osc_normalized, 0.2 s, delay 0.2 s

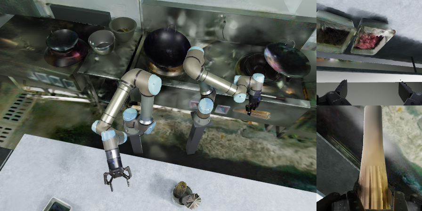R -122 -636 228, -38 -5 -92, 39 -91 -12, 47. L -581 373 399, -88 -13 -46, 11 -99 7, 87. Camera -848 204 1561, 56 -8 -83, -14 -99 0

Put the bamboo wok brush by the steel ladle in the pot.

[-0.405, 0.001, 0.087, -0.022, 0.124, -0.180, 0.83, 0.000, 0.000, 0.000, 0.000, 0.000, 0.000, -0.99]
